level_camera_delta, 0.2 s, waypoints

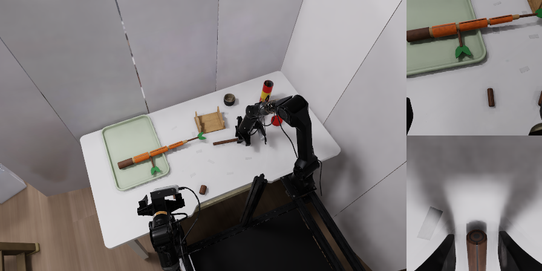R 175 1278 779, -22 97 -4, 20 0 -98, 31. L -161 1045 391, -15 60 78, 98 -1 19, 100. Camera 1292, 0 85 53, 100 1 0

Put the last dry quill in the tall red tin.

R501499501500500500501 L500500500
